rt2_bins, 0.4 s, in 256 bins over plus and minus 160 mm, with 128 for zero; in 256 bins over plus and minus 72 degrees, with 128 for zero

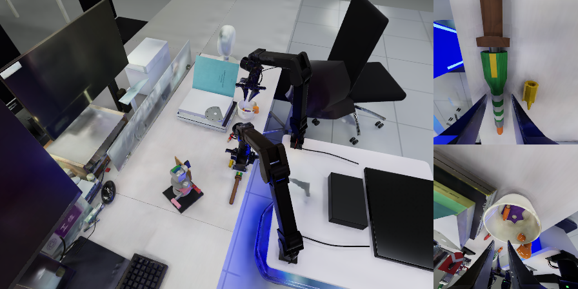R 300 -410 113, 12 32 -94, -90 -37 -24, 22. L 250 -52 20, 0 5 -100, 100 -2 0, 40. Camera 201 627 1023, 16 -60 -79, -97 -26 0

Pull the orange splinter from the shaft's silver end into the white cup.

0 128 128 128 128 128 128 189 127 128 129 128 128 128 255
